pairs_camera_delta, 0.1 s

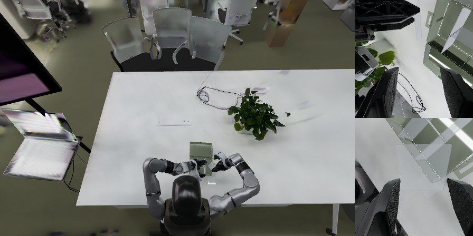R 230 312 1075, -56 49 66, 62 -29 73, 48. L 150 273 1035, 67 6 74, -69 43 59, 44. Camera 1192, -2 -55 -83

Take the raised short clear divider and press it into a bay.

R: position x=-26 y=-27 z=-11 rotation rx=+1.0 ry=-6.5 rz=+4.8 grip=-2 | L: position x=+0 y=+0 z=+0 rotation rx=-0.1 ry=+0.0 rz=+0.0 grip=+1
